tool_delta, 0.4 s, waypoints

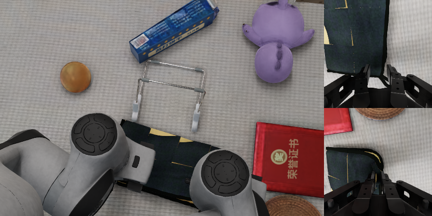R 94 1019 116, 1 100 0, -27 0 -96, 9. L -102 1037 181, 0 100 0, -27 0 -96, 32. Camera 1103, 0 96 30, 100 0 0

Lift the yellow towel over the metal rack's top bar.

R502501499500499500491 L499498500500501500501
